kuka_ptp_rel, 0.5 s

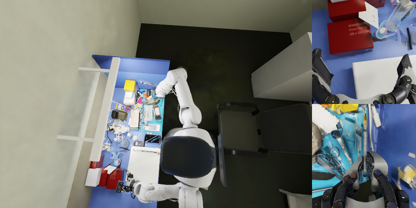R joints -126 31 66 -104 23 20 6, 259 -584 28, 20 -33 -92, 0 -94 34, 5. L joints 89 -84 -93 -126 79 -7 -64, 456 244 191, 80 -11 -59, -15 -99 -2, 121. Camera 212 -44 1329, 3 -30 -95, -100 -9 -1

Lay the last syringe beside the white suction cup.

R: PTP_REL {A1 3.34, A2 0.42, A3 -1.84, A4 -1.74, A5 -0.53, A6 0.35, A7 0.98}
R: GRIP(0.0)
